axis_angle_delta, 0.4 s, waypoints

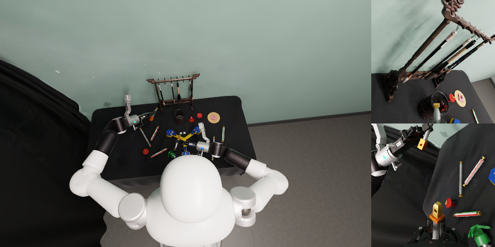R 399 50 191, 34 92 -20, 28 -30 -91, 12. L 599 205 232, 57 -66 -49, -30 -72 62, 12. Camera 0 -2 1267, 44 0 -90, -5 -100 -2

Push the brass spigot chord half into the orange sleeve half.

right position: -2.8 -0.4 1.5; rotation: 1.00 0.03 0.04 12.1; gripper: 0.0
left position: -5.0 -2.4 5.6; rotation: -0.94 0.27 -0.18 17.4; gripper: 0.0
